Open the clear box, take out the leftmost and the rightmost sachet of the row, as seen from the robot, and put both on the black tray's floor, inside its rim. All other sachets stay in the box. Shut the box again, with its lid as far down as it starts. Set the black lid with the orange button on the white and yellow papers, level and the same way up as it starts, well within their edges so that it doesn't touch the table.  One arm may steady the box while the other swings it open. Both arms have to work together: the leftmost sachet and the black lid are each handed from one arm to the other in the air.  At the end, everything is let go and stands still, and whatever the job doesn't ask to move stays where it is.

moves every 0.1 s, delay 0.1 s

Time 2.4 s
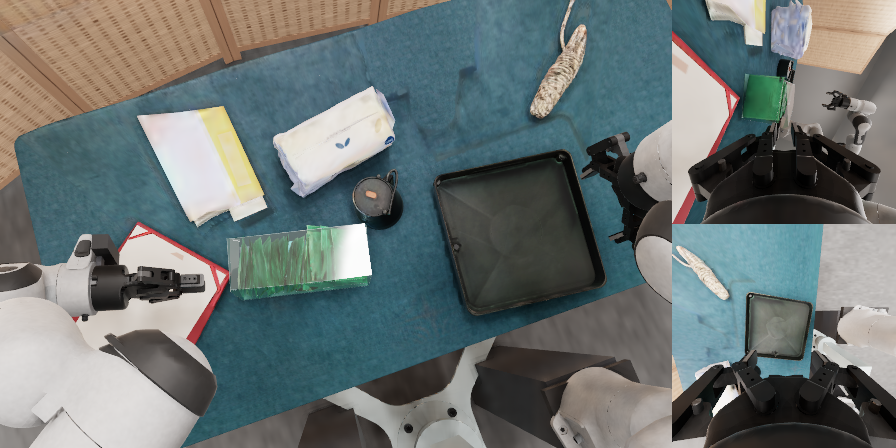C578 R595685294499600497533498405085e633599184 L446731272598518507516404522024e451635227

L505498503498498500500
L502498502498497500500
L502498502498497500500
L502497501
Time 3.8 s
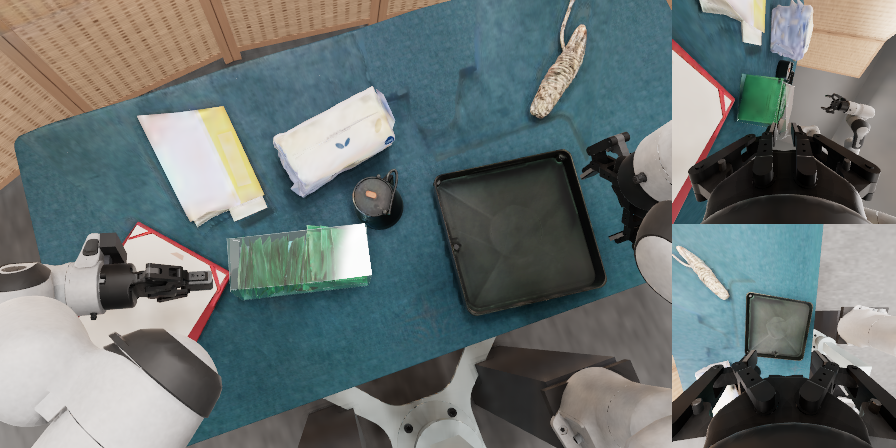C578 R595685294499600497533498405085e633599184 L448731273598518509515404525024e452633227

L528498497
L530498499
L530498501
L522498500
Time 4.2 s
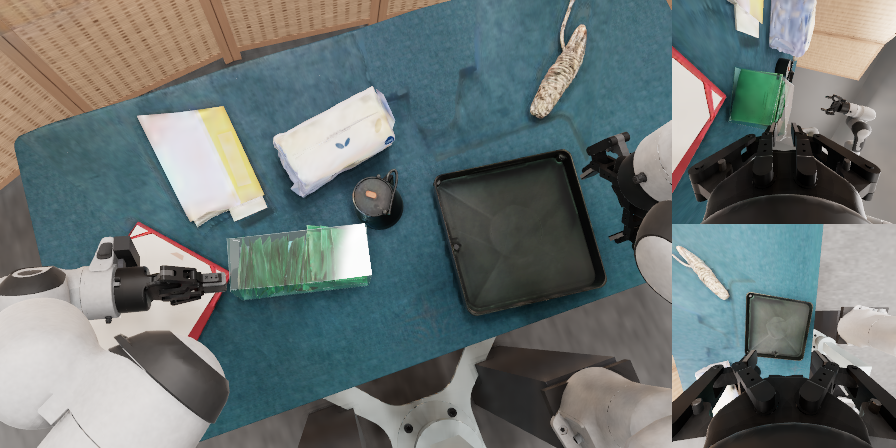C578 R595685294499600497533498405085e633599184 L454731272598517510514405526024e454630227

L514499499
L506488504491499499500
L501478510479496498500
L500470519469495497500
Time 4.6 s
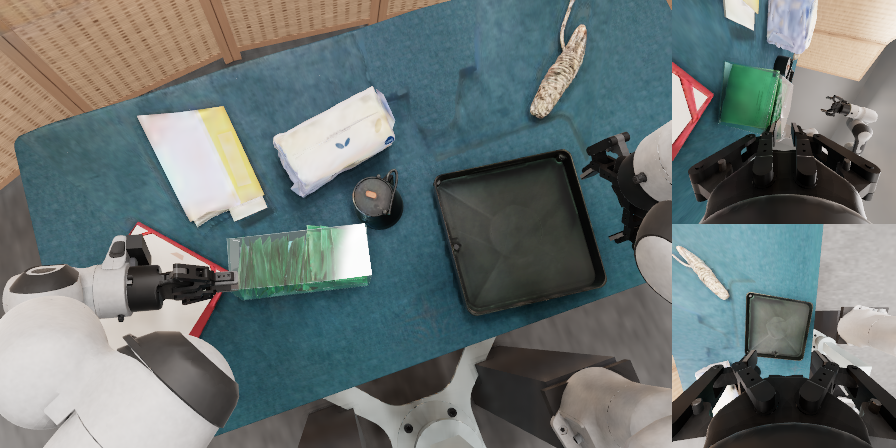C578 R595685294499600497533498405085e633599184 L459730272598517510514405528024e457627227

L501465524464495496500
L501467528462495495500
L500471531460495495500
L498479534460495495500
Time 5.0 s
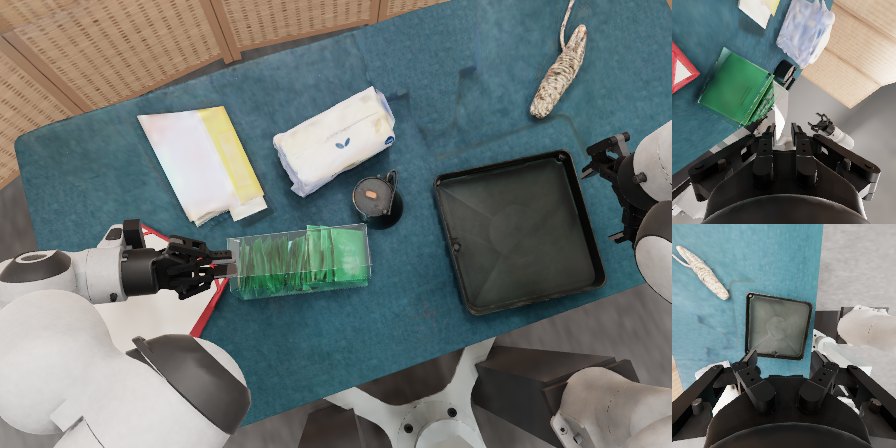C578 R595685294499600497533498405085e633599184 L460721280598518512507422563024e460623226

L496484536459495494500
L494492537459496494500
L493498537459496494500
L492508537459496493500
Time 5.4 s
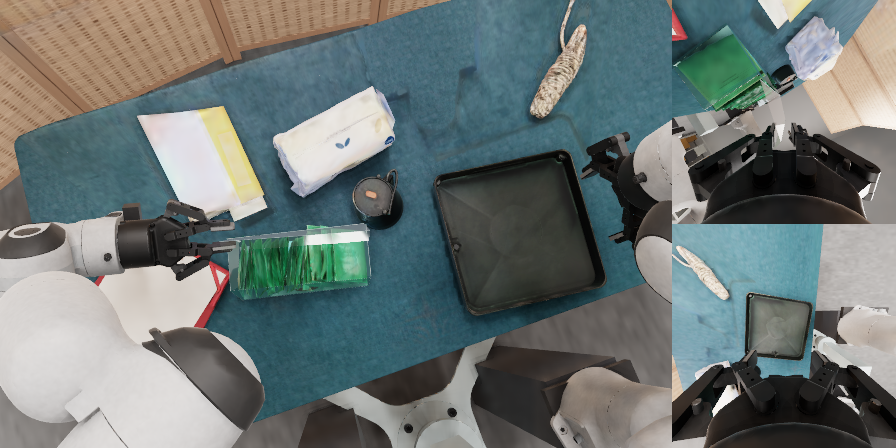C578 R595685294499600497533498405085e633599184 L460715291597519513497454589024e463623228

L492515536459497493500
L492522534459497493516
L492527533460497493516
L493532529460497493513
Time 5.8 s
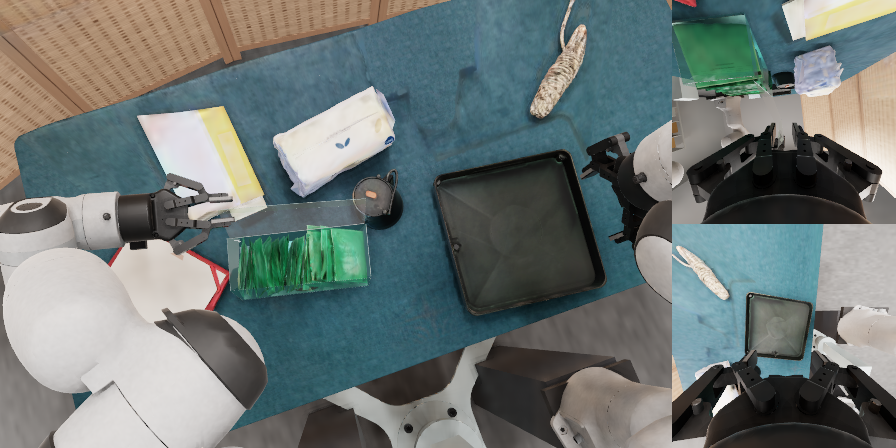C578 R595685294499600497533498405085e633599184 L459717302597519514487494599031e462630233

L494534526460498493500
L495538521459498493500
L496539517459498493500
L497530510471500495500
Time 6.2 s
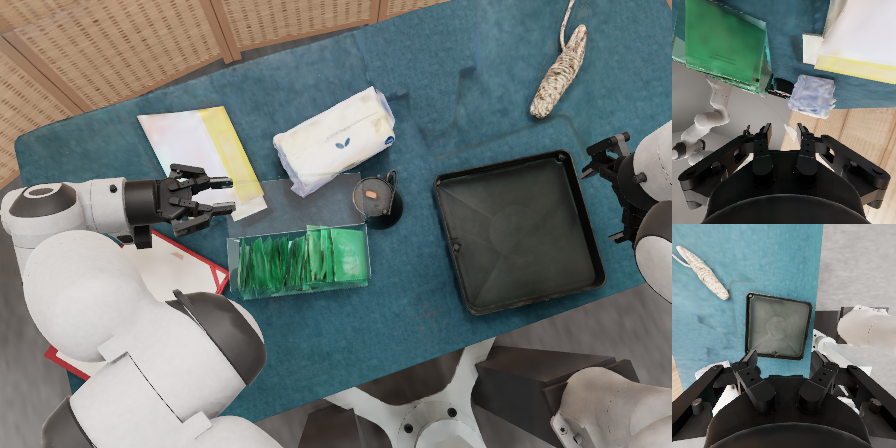C578 R595685294499600497533498405085e633599184 L457725310597519514480534592040e460639238

L498520505483502496500
L498510501492504498500
L498504500497504498500
L480501497499505499500
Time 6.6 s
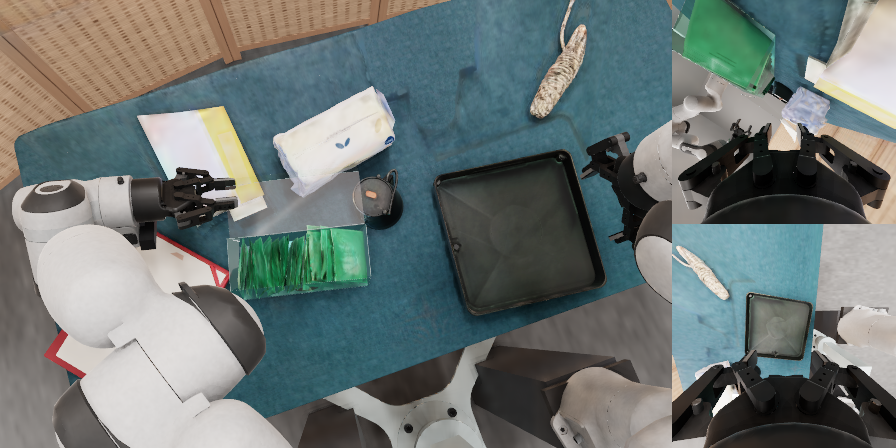C578 R595685294499600497533498405085e633599184 L457731312597518513479552583040e459646240

L463501495500505499500
L458500492505511503466
L461498488511517507466
L473495485516526512469
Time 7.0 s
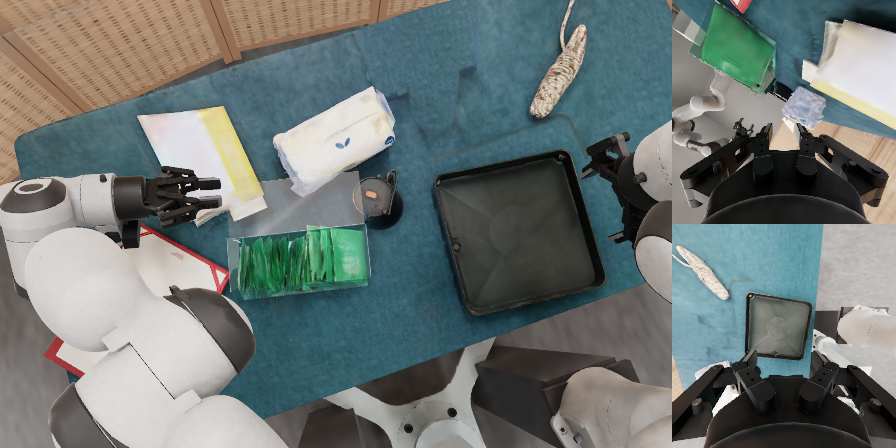C578 R595685294499600497533498405085e633599184 L451730312598518512480551584037e456649239

L484493486521532516478
L491491487524536518487
L493490487526537519500
L495491485526538519500
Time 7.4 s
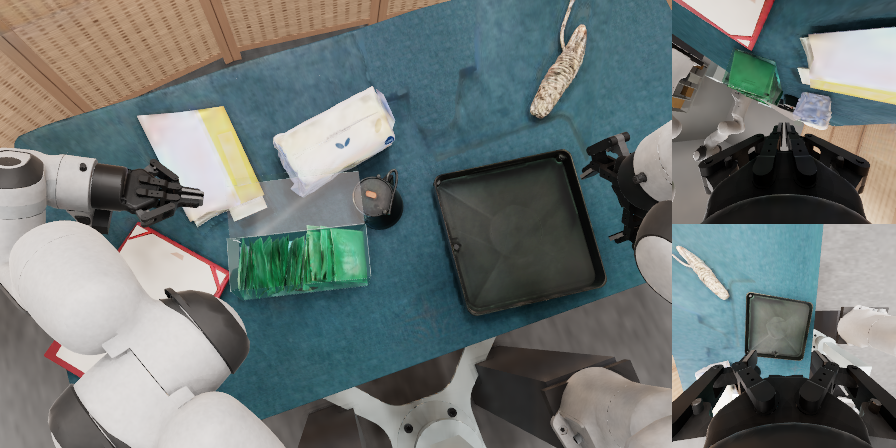C578 R595685294499600497533498405085e633599184 L443725308594532492498532595006e454653239

L495489482526538519500
L498488480526537519500
L499488480526536519494
L505489477526536519514
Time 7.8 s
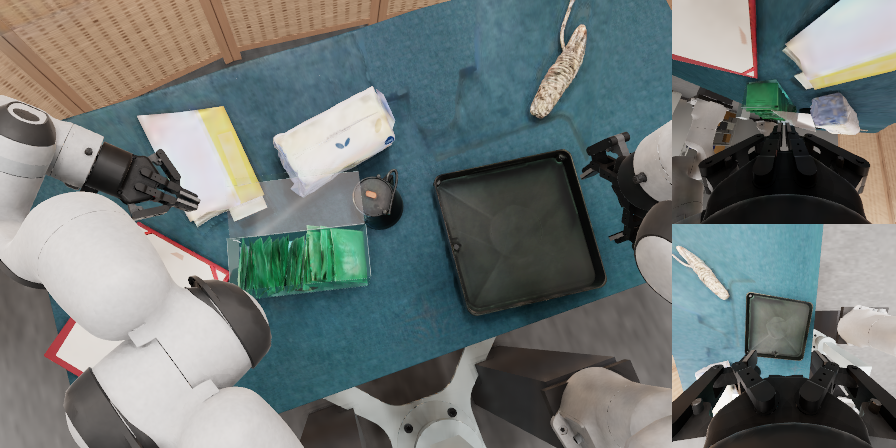C578 R595685294499600497533498405085e633599184 L442723305579554471528510596005e462647242

L511490473526536518500
L518493468525536517500
L524495464525536516494
L529498460525536516486
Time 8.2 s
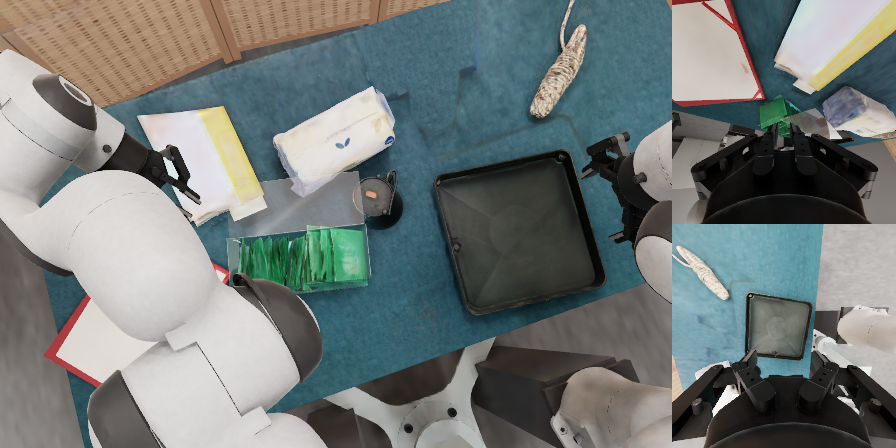C578 R595685294499600497533498405085e633599184 L442721302555576465557497582019e476629240

L533500457525536516487
L535500456525537517500
L536500455525537517500
L536499456525538517500
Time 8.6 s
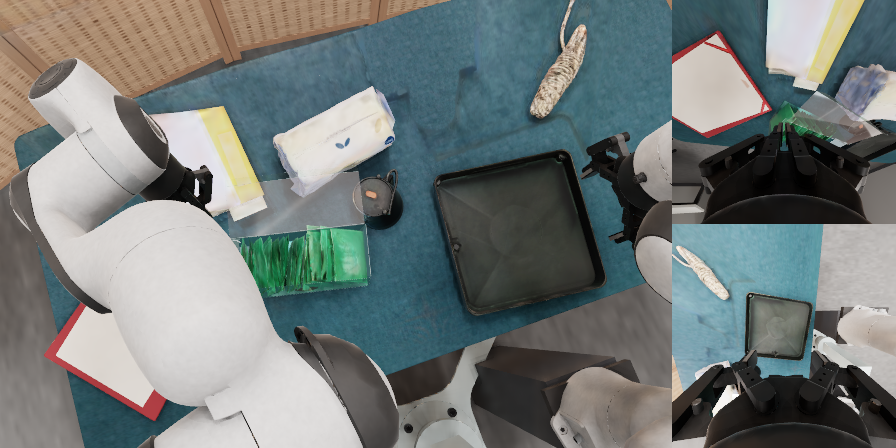C578 R595685294499600497533498405085e633599184 L448722296528591471581494558005e490609226

L535498458525538517500
L533502462523536515494
L532506467522534514514
L526521475516526509500
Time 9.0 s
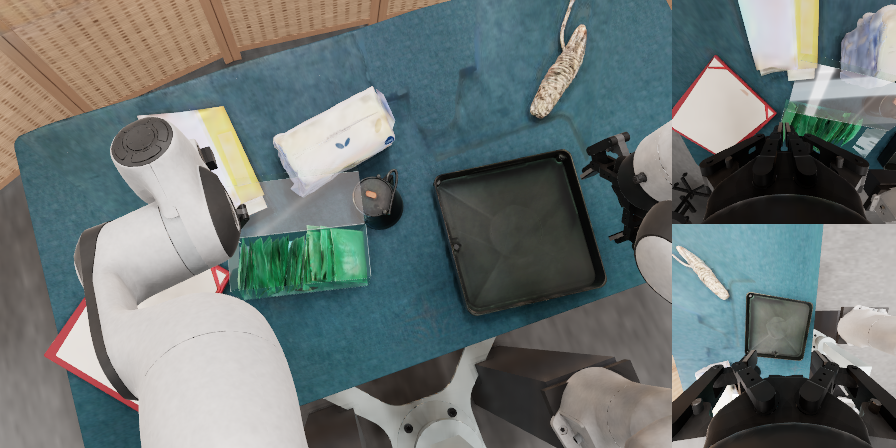C578 R595685294499600497533498405085e633599184 L456724287503599487596501529003e496597206

L521534483512519506500
L513528490506513503494
L506519496503510503487
L502507502502508503488
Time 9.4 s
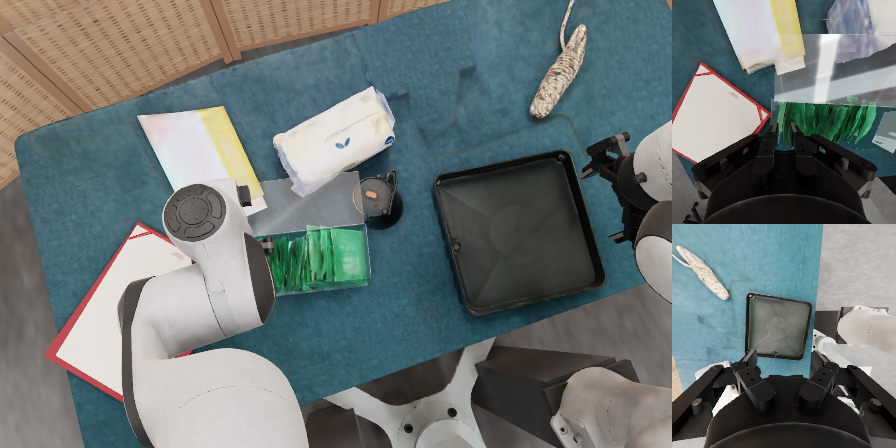C578 R595685294499600497533498405085e633599184 L462731281497600498599503516014e496594198

L500501506502507502500
L500500506501507502500
L500500504501507502500
L500500503500506502500
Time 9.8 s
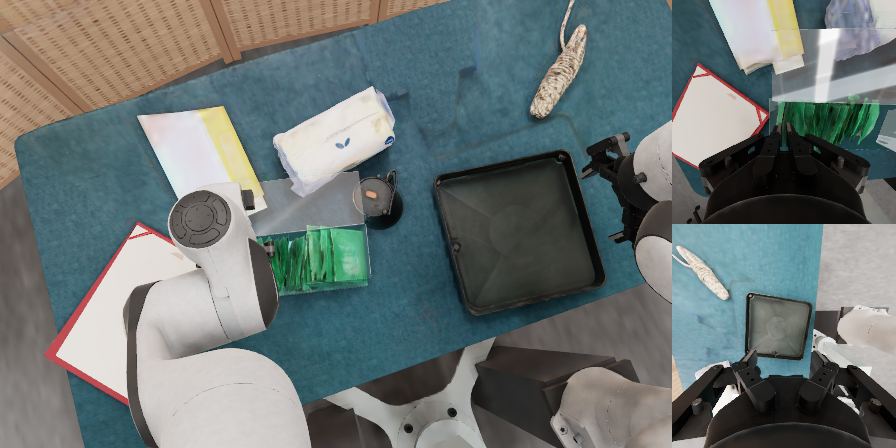C578 R595685294499600497533498405085e633599184 L462732281496600499599504514006e496594199

L500501502500504501494
L500501501500502501514
hold
hold
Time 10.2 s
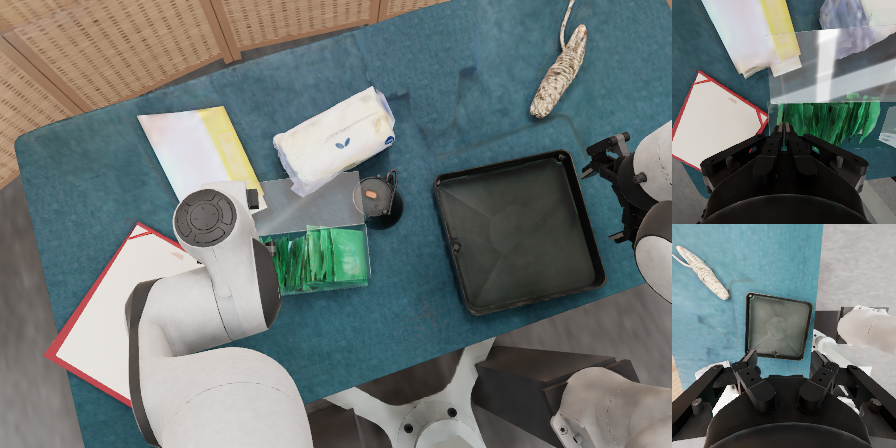C578 R595685294499600497533498405085e633599184 L462732282495600500599505509007e496594199

L500501500500499500494
L500501500500499500486
L500500500500499500487
hold
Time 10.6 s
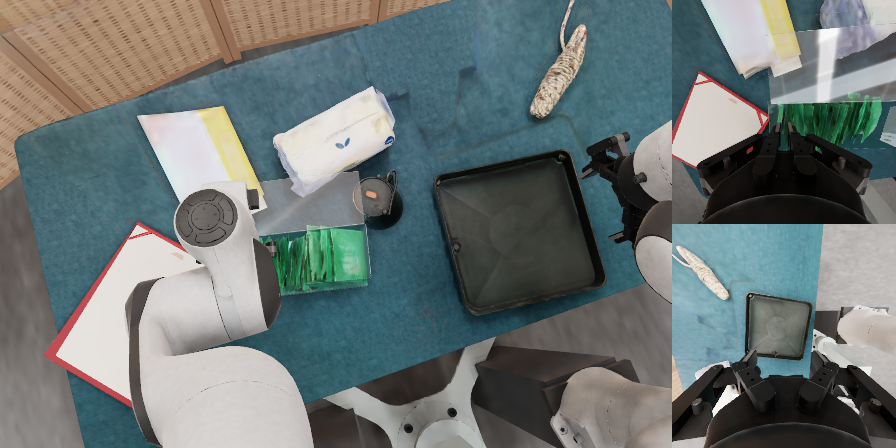C578 R595685294499600497533498405085e633599184 L462732282494600500599506509007e496594199

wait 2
L500505500
L500510499
L500514499500498499494
L500518498500497499514
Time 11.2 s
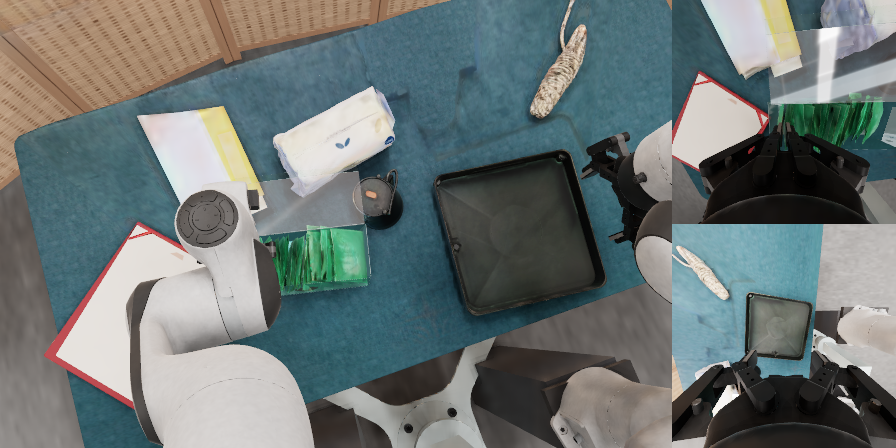C578 R595685294499600497533498405085e633599184 L462733282494600500599506509005e496594200

L500514499
L500509500
L501506500499499499494
L501505499499499499487
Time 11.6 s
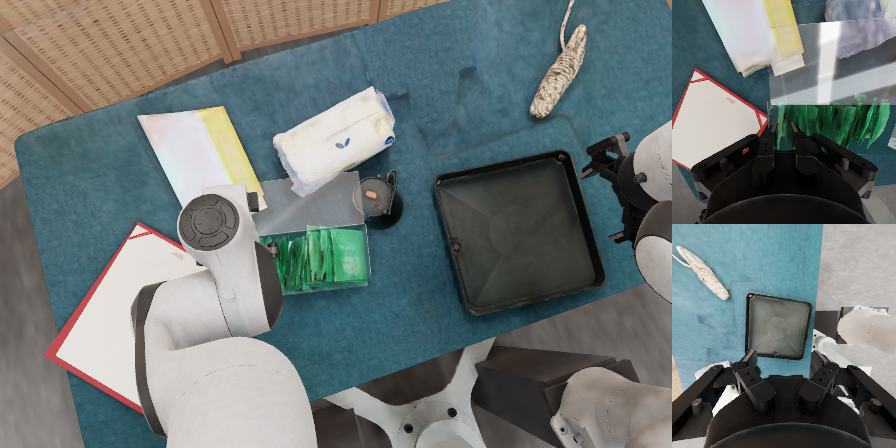C578 R595685294499600497533498405085e633599184 L461736282494600500599506511019e497595202

L501505499499500499487
L499505498
L501506498499500500505
L502506498499500500505
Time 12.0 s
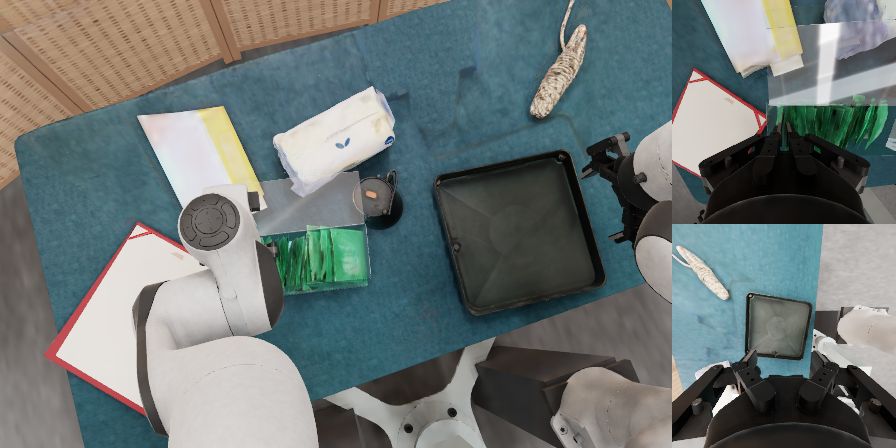C578 R595685294499600497533498405085e633599184 L462736282495600500599505511006e497595203

L504506499499500500511
L506506499499500500505
L507507499
L508506499
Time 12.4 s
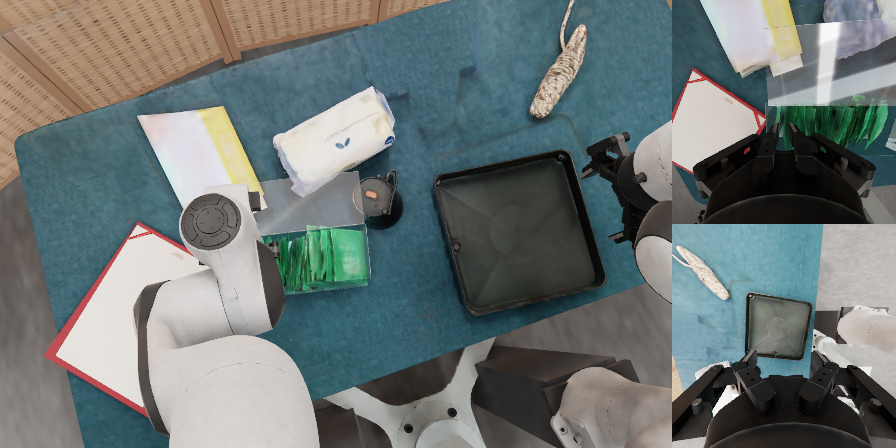C578 R595685294499600497533498405085e633599184 L462736282495600500599505511016e497595203

L508506499499499500506
L509506499499499500506
L509506499
L510505499
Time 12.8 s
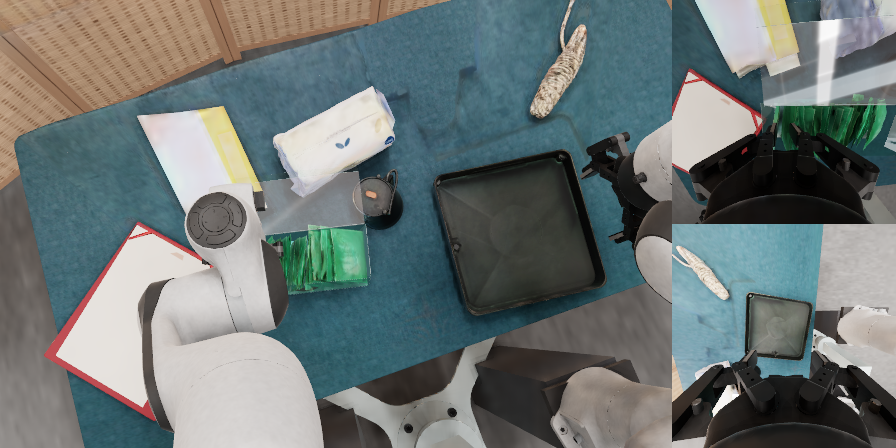C578 R595685294499600497533498405085e633599184 L464737282495600500599506510022e497595203

L508504499
L506503499
L505503498
L505503498
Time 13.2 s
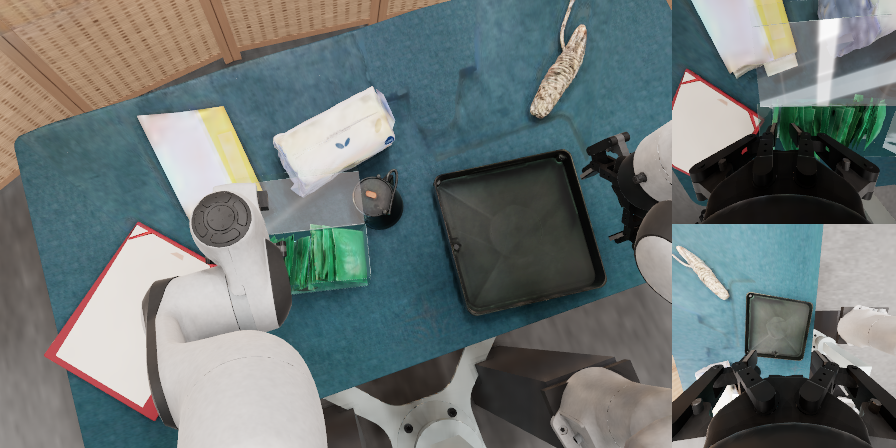C578 R595685294499600497533498405085e633599184 L465737283494600499599506510022e497595204

L505503498
L505503498
L504503498
L504503498
L504503498
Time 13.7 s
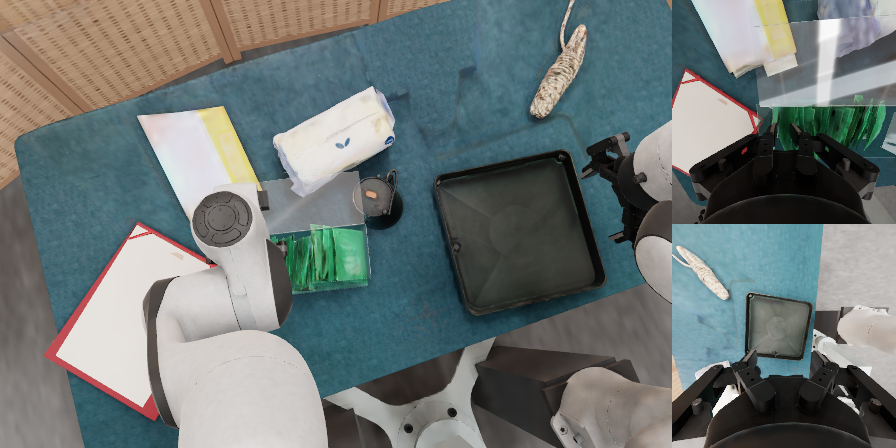C578 R595685294499600497533498405085e633599184 L465738283494600500599506511022e497595204

L504494498
L504486498
L504486498
L503486497
L503487496
L502488496
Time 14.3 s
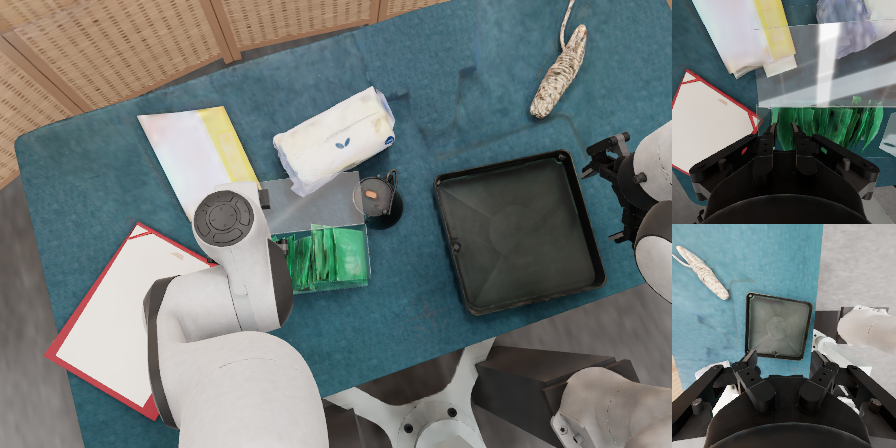C578 R595685294499600497533498405085e633599184 L466737283494600500599506511022e498595203

L498490496499500504493
L495491495498500508493
L492493495498500512495
L490495495498499513500
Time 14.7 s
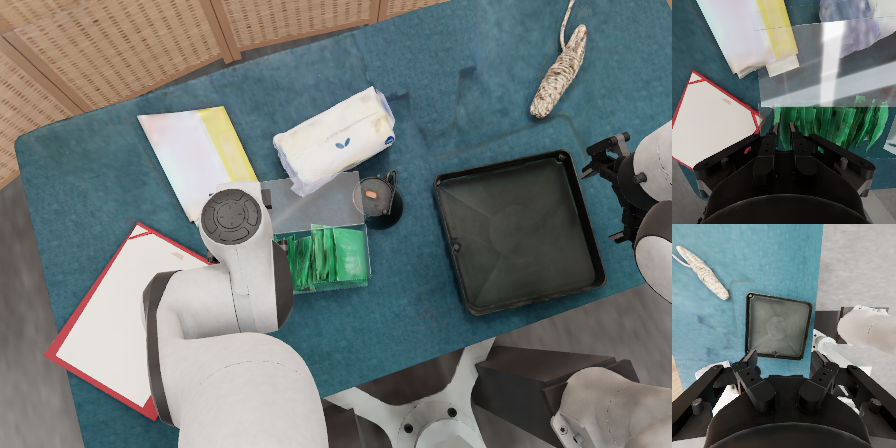C578 R595685294499600497533498405085e633599184 L465736283489599499599511510015e498595203

L492495496499499510500
L494495497499499506500
L496495497
L496495497
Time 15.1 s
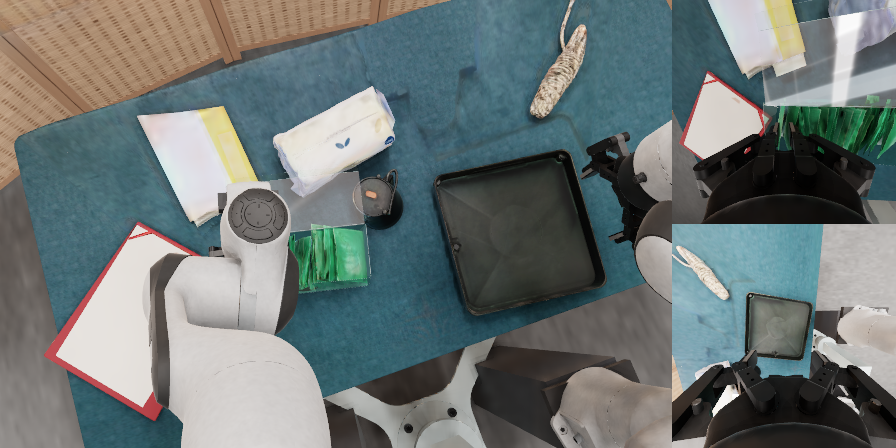C578 R595685294499600497533498405085e633599184 L463736282480598498597520510015e498595203

L496496497
L496496497
L497496498
L498496498
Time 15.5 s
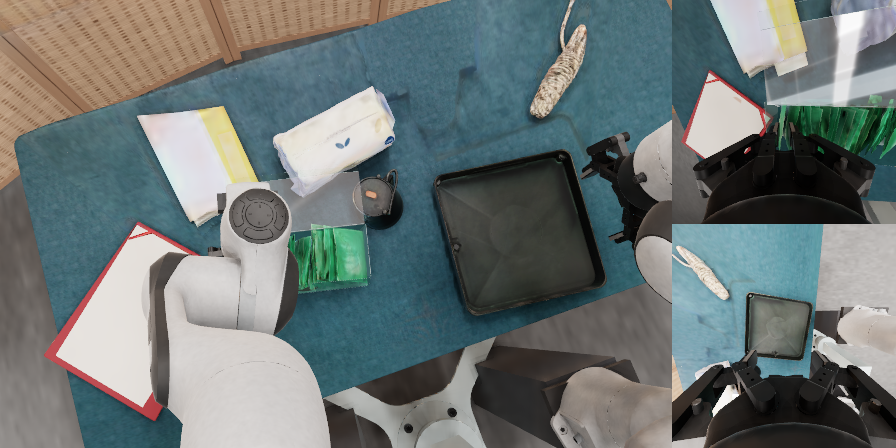C578 R595685294499600497533498405085e633599184 L463736282479598498597521511015e498595203

L499496499
L500497500
L501498501
hold
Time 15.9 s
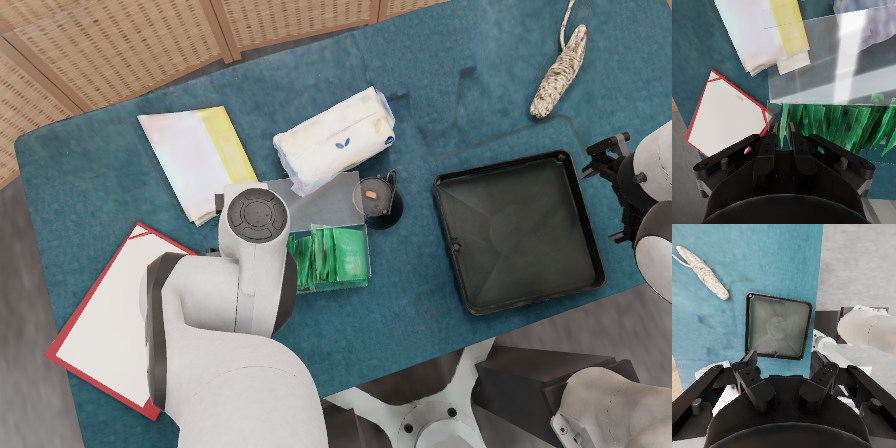C578 R595685294499600497533498405085e633599184 L462735282479598497597521511015e498595202

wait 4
L499502500
L498502500
L498502500
L498502500
L498505500
L498508500
L498510500
L498513500
L498511501
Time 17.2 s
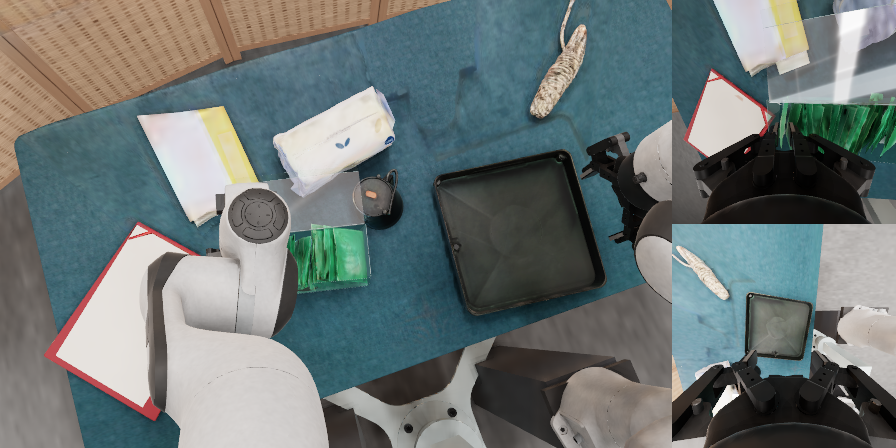C578 R595685294499600497533498405085e633599184 L462735281479598497597521511015e498595202

L498510503
L499510503
L500511503
L501513503
L502514504
L502514503
L501514503
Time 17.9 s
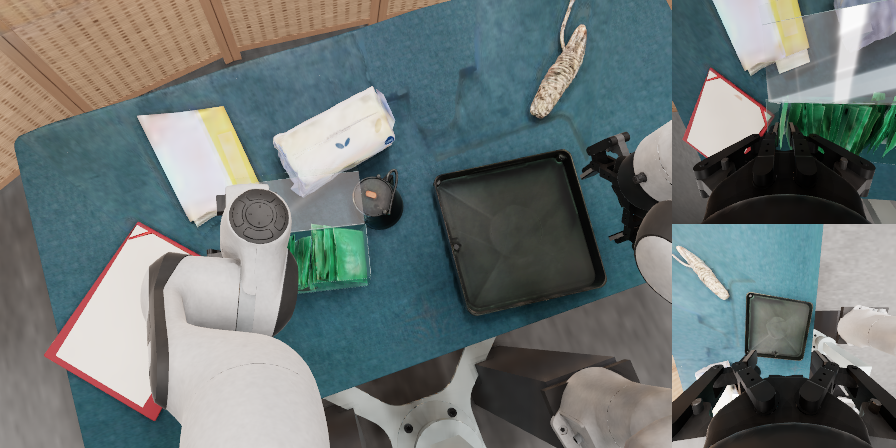C578 R595685294499600497533498405085e633599184 L463736281479598496597521511015e498595202

L501514503
L501513503
L501513503
L501513503
L501513502
L501512502
L500512501
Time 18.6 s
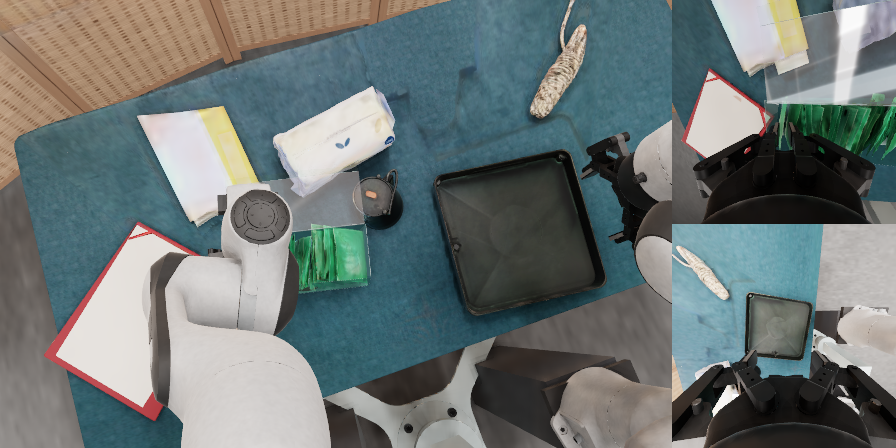C578 R595685294499600497533498405085e633599184 L463737281479598497597521511015e498595203

L500512501
L500512501
L501509501
L503506501
L504506501
L506506501
L507506502
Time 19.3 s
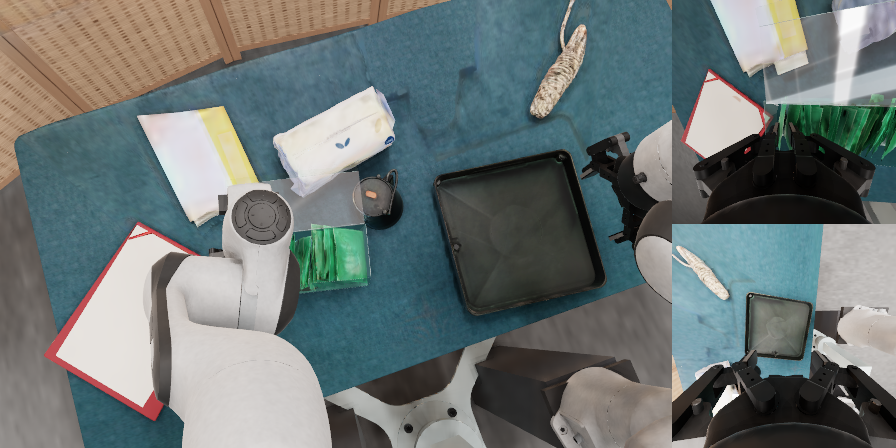C578 R595685294499600497533498405085e633599184 L463737282479598497597521511015e498595203

L508506502
L507506501
L505505501
L502497501
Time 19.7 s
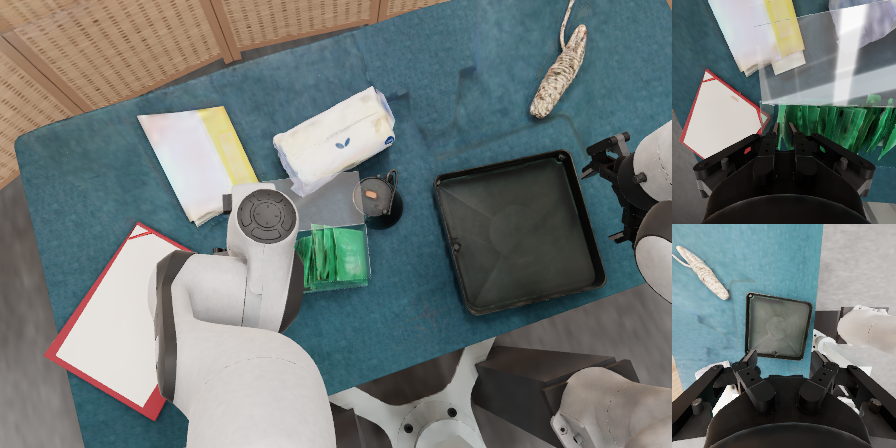C578 R595685294499600497533498405085e633599184 L465737282479598497597521511015e498595203

L500490500
L500490500
L500490500
L495493499
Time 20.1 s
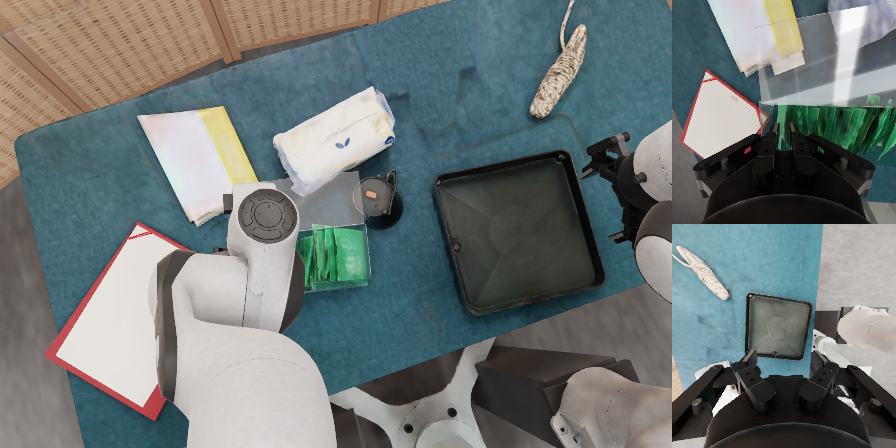C578 R595685294499600497533498405085e633599184 L465737282479598497597521511015e498595203

L489495498
L489497499
L491497499
L493497500
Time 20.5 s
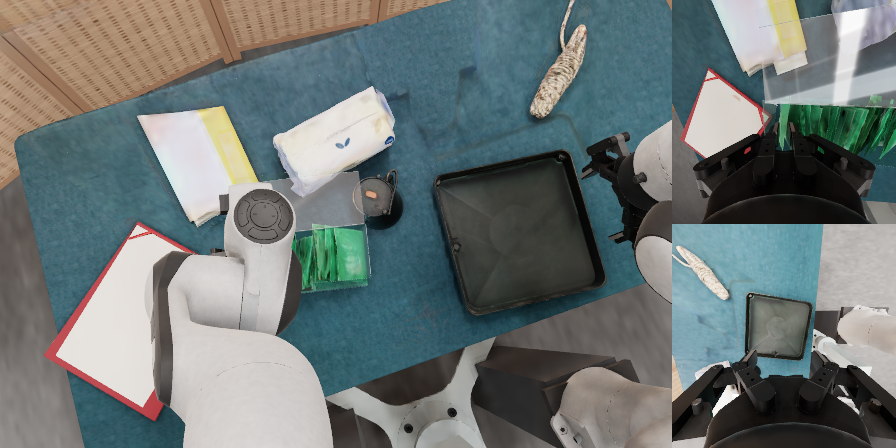C578 R595685294499600497533498405085e633599184 L464736282479598497597521512015e498595202

L495497501
L496497501
L496497501
L496497501
L496497501
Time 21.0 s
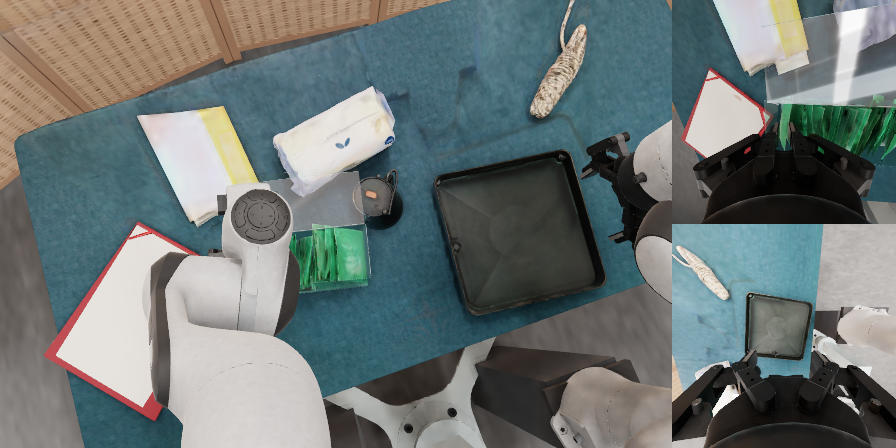C578 R595685294499600497533498405085e633599184 L463736282479598497597521512015e498595202

L498498500
hold
hold
hold
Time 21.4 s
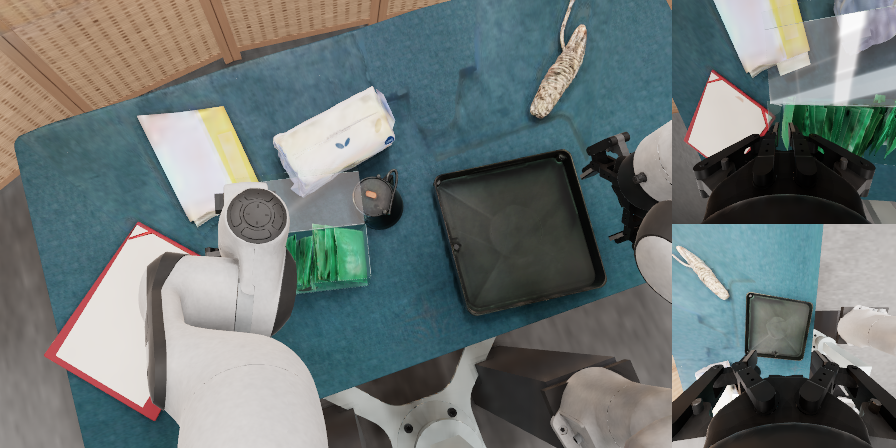C578 R595685294499600497533498405085e633599184 L462736282479598497597521511015e498595202

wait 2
L501503500
L500506500501501499500
L500506500
L500506500
L501506500
L501506500
